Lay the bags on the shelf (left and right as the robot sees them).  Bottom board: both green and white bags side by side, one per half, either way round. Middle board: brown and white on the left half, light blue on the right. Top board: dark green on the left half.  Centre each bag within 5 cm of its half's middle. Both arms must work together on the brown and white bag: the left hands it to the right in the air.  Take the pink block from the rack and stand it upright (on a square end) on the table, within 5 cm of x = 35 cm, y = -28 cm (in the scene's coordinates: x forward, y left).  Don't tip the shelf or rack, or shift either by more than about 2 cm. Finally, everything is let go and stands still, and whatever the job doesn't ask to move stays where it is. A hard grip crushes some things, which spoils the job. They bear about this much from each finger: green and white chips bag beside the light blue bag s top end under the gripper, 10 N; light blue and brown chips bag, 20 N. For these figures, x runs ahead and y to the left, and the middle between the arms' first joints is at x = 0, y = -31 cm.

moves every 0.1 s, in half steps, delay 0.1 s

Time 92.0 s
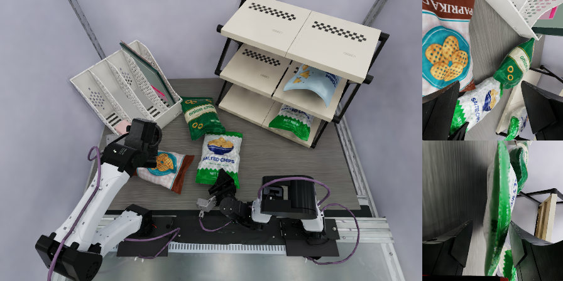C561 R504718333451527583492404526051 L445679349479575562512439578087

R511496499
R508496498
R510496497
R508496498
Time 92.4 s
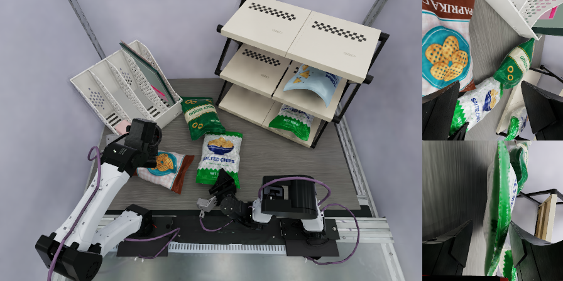C561 R505718333450527583492404527051 L445679349479575562512439578087

R505496497
R505496497
R505496497
R505496497
R505496497
R504498498
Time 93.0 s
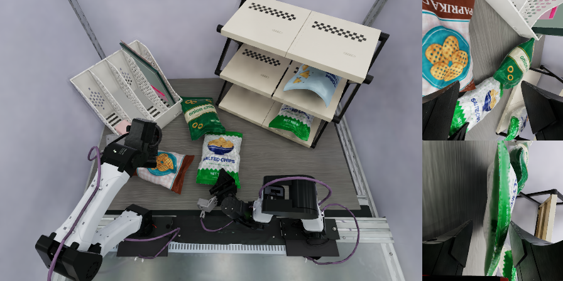C561 R505718333450527582492404527051 L445679349479575562512439578087

hold
hold
hold
R500498500503500501535
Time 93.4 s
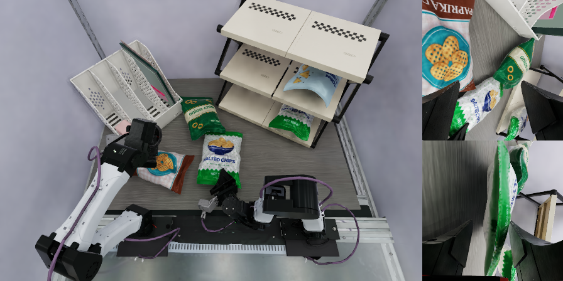C561 R505718333450527582491404526051 L445679349479575562512439578087

R500498500503500501535
R498496501501500502526
R496496502
R496498502
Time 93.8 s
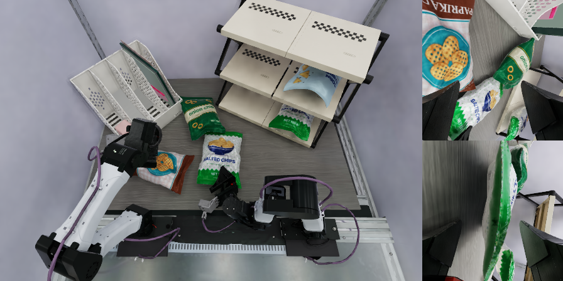C561 R506718333450527582489404525085 L445679349479575562512439578087

R496498502
R496498502
R496498502
R496498502
R506492486
R514488470
R527480452
R534474440
R540470434502506504500
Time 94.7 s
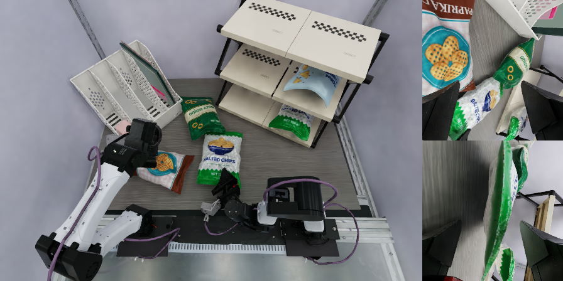C561 R508717329448528581488404526086 L445679349479575562512439578087

R544472441502510504500
R547480451503512501500
R541490470502512499500
R526492484495516507500
